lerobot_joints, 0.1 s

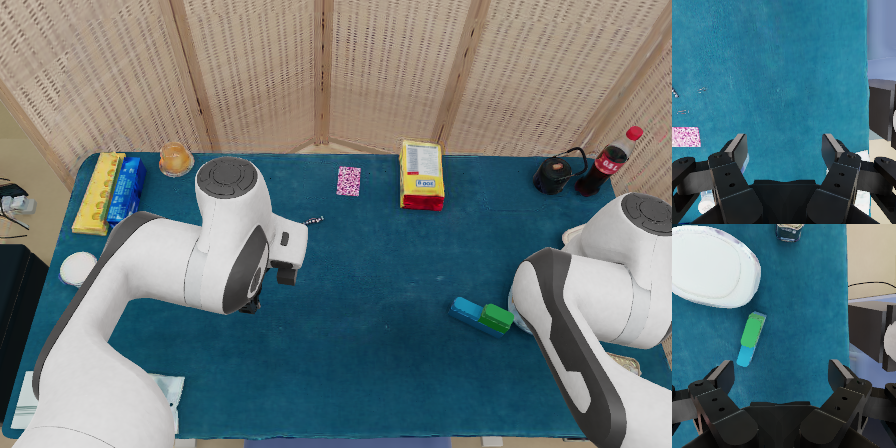R joints -5 -38 -7 -157 -4 118 40, 322 -319 276, -1 2 -100, -100 8 1, 83. L joints -7 -36 -6 -154 -4 118 40, 338 170 293, 1 0 -100, -100 9 -1, 66. Camera 7 41 1109, 49 0 -87, 4 -100 2
{"right_j1.pos": -5.0, "right_j2.pos": -38.4, "right_j3.pos": -7.3, "right_j4.pos": -157.3, "right_j5.pos": -3.8, "right_j6.pos": 118.3, "right_j7.pos": 40.4, "right_grip.pos": 98, "left_j1.pos": -6.8, "left_j2.pos": -36.3, "left_j3.pos": -6.1, "left_j4.pos": -153.8, "left_j5.pos": -3.6, "left_j6.pos": 117.8, "left_j7.pos": 39.7, "left_grip.pos": 77}

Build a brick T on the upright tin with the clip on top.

{"right_j1.pos": -7.9, "right_j2.pos": -37.0, "right_j3.pos": -10.8, "right_j4.pos": -160.0, "right_j5.pos": -6.9, "right_j6.pos": 123.0, "right_j7.pos": 36.8, "right_grip.pos": 94, "left_j1.pos": -9.2, "left_j2.pos": -31.2, "left_j3.pos": -9.9, "left_j4.pos": -152.7, "left_j5.pos": -5.7, "left_j6.pos": 121.6, "left_j7.pos": 36.1, "left_grip.pos": 70}
